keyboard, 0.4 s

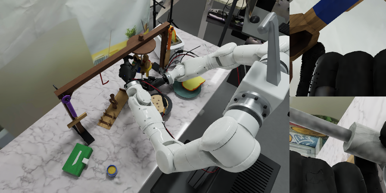R -23 1003 845, -75 48 45, 57 13 81, 19, tips 23 -138 206, 32 -151 190, 12 -122 113, 25 -126 115, 25 -115 98. L -54 771 804, 57 -18 80, -81 2 59, 28, tips -14 147 191, -3 174 194, -8 130 109, -4 126 98, 9 126 85. Camera 1052, 0 81 59, 100 0 0

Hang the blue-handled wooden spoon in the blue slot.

R> x19 L> d1 f11 x28
